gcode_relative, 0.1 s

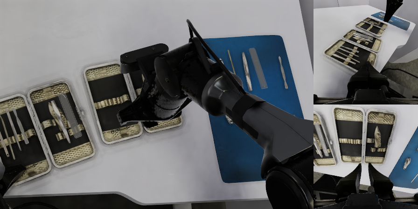R 259 -200 60, 0 -1 -100, 33 -94 1, 19. L 172 29 18, 49 -63 -60, -73 -68 11, 0. Camera 2 -13 851, 32 -23 -92, -6 -97 22

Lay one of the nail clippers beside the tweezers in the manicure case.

T1 G91 G1 X2.9 Y-13.9 Z0.2
T2 G91 G1 X0.0 Y0.0 Z0.0 A0.0 B-0.3 C0.1 S0.0
